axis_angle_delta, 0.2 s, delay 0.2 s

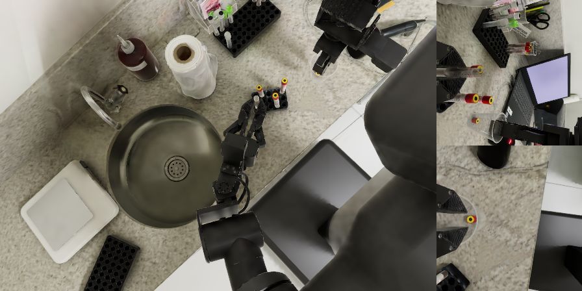R 267 -194 78, 1 1 -100, -18 98 0, 19. L 307 -2 92, 47 -82 -34, -87 -50 1, 11. Camera 139 145 873, 20 -1 -98, -67 -73 -13

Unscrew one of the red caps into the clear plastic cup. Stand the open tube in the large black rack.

right position: 0.0 0.5 4.0; rotation: -0.15 0.17 -0.97 2.5; gripper: 2.8
left position: 0.0 0.0 0.0; rotation: -0.47 -0.88 -0.08 0.1; gripper: 0.0
